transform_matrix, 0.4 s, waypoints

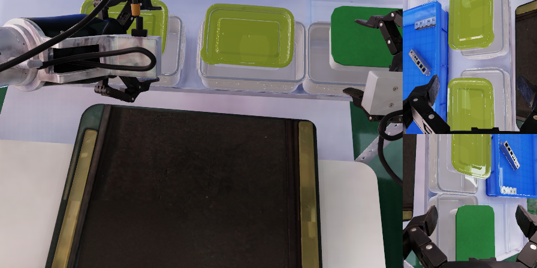R 611 -163 491, 62 50 -60, 68 3 73, 93. L 603 119 491, 57 -47 -67, -77 -3 -64, 94. Camera 228 20 1060, 38 4 -92, 10 -100 0
right matrix: -0.387 0.679 0.625 0.611 0.863 0.027 0.505 -0.163 0.326 0.734 -0.596 0.491; gripper: 0.093
left matrix: -0.278 -0.771 0.573 0.603 -0.880 -0.035 -0.473 0.119 0.384 -0.636 -0.669 0.491; gripper: 0.094

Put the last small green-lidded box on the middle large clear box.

done
